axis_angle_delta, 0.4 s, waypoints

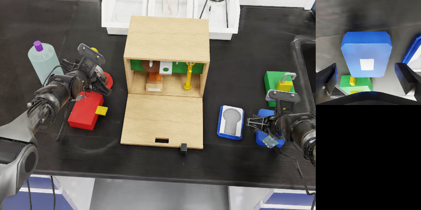R 487 -314 47, 52 -7 -85, 14 99 0, 88. L 635 228 66, 74 -9 -66, 39 87 31, 51. Camera 17 -17 816, 56 4 -82, 7 -100 0

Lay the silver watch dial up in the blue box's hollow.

right position: 0.0 0.0 0.0; rotation: -0.47 -0.50 0.72 0.6; gripper: 8.8
left position: -0.2 0.2 0.8; rotation: 0.25 -0.59 0.77 0.5; gripper: 4.1
